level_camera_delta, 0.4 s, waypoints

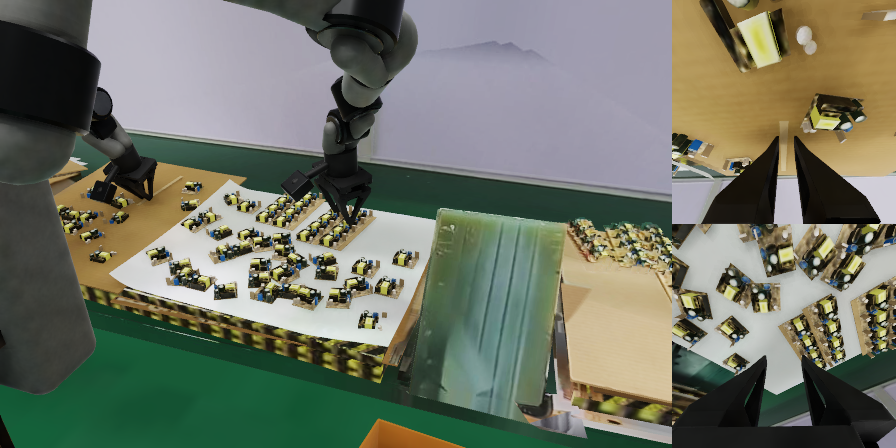R 13 441 845, 5 99 12, -53 -8 84, 43. L -438 513 1074, 12 94 32, -92 -1 39, 18. Camera 522, 0 48 88, 100 0 0

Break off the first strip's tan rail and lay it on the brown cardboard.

R471516513504466489501 L508468494500501499502
